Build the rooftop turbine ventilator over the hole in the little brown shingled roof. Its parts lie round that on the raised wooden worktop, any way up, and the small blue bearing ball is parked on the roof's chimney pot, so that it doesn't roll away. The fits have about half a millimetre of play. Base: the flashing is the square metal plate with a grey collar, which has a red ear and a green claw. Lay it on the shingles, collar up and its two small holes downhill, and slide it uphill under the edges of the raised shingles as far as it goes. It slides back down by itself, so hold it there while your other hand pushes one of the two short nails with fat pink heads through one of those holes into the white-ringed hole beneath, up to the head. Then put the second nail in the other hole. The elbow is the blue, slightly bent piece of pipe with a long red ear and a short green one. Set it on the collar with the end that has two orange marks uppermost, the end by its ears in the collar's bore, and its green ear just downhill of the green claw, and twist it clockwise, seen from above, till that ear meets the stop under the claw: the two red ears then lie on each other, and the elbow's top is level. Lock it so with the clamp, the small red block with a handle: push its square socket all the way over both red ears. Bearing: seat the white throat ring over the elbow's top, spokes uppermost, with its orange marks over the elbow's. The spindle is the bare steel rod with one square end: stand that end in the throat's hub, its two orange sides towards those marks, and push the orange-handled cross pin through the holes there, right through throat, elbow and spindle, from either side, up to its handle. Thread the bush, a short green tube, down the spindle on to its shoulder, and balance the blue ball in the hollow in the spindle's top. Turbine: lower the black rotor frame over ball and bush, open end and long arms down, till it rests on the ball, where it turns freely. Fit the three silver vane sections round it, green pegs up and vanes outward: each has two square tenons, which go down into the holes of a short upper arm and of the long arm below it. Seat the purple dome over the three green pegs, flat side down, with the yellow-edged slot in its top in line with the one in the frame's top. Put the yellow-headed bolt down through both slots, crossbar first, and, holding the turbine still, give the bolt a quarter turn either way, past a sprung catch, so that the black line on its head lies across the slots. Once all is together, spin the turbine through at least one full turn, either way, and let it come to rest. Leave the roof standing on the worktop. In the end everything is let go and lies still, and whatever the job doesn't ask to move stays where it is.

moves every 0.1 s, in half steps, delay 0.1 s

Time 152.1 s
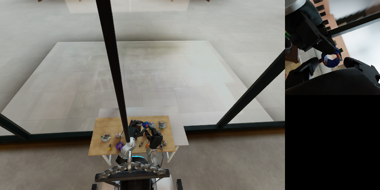C549 R511700350443486581534406508052e530730276 L504698352586463534459490591037e461726290

R496500508
R496500511
R493500513
R491500515
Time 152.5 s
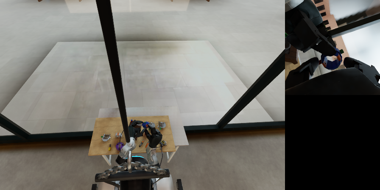C549 R510700352443486581533406507052e530730278 L504698352586463534459490591037e461726290

R495500509
R498500504
hold
hold
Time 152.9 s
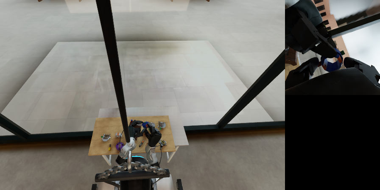C549 R509700353443486581533406507052e529730280 L504698352586463534459490591037e461726290

hold
R500500500498500501460
R500500500498500501460
R500500500500500500460
R500500500500500500462
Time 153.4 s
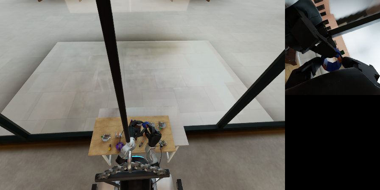C549 R509700353443486581533406508042e529730280 L504698352586463535459490591037e461726290

R500500500500500500462
R500500500500500500462
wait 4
L500500500500500500521
L500500500500500500521
L500500500500500500518
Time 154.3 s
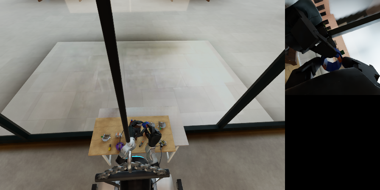C549 R509700353443487581533406508042e529730280 L504698352586463534459490591041e461726290

L498500501500500500512
L498500501500500500509
L498500501500498500507
L498502501500498500506
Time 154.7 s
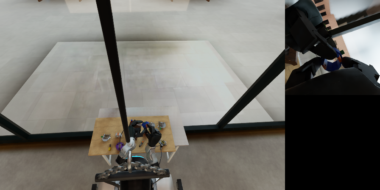C549 R509700353443487581533406508041e529730280 L504698352586463534460489591047e461726290

L498502501500498500505
L500502500500500500505
L500504500500500500505
L500504500500500500505
